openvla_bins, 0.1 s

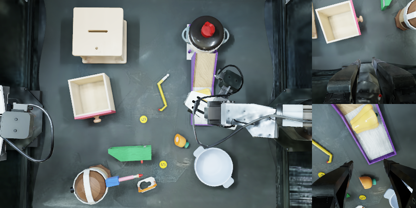R 140 21 765, -6 -1 100, 88 46 6, 48. L -298 43 601, 33 7 94, -1 100 -7, 19. Camera 854, 1 -6 -100

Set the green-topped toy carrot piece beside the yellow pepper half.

125 136 127 133 126 99 202 128 128 128 128 128 128 78
